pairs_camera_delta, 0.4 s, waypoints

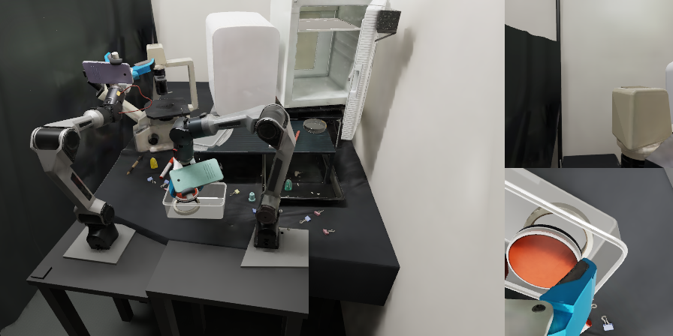R -232 78 1107, -15 65 74, -87 26 -41, 77. L -463 -432 1224, 8 -85 52, 100 7 -5, 135. Camera 786, 1 -81 -58

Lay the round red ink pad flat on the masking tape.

R: position x=+0 y=+29 z=+21 rotation rx=-0.2 ry=+0.3 rz=-0.5 grip=-10 | L: position x=+0 y=+0 z=+0
